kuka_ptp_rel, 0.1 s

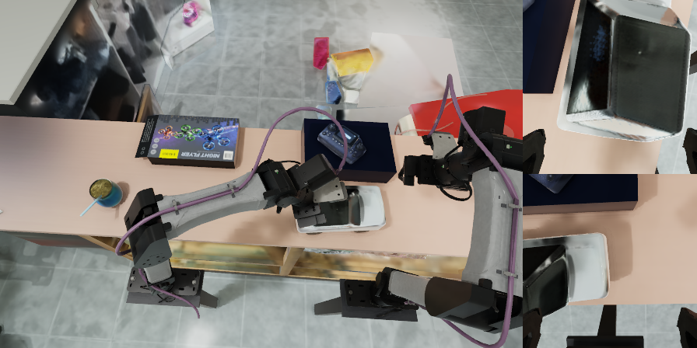R joints -12 76 90 -86 -6 -9, 249 -346 285, 31 3 -95, -3 -100 -4, 89. L joints -64 103 93 -49 -1 16, 207 -96 206, 24 -44 -86, -96 -23 -15, 90. Camera -86 30 909, 46 2 -89, 6 -100 1

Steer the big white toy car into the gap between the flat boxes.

R: PTP_REL {A1 -0.04, A2 -0.20, A3 -0.12, A4 0.75, A5 -0.05, A6 -0.26}
R: GRIP(89.3)
L: PTP_REL {A1 -0.21, A2 0.97, A3 0.81, A4 -0.02, A5 0.25, A6 0.53}
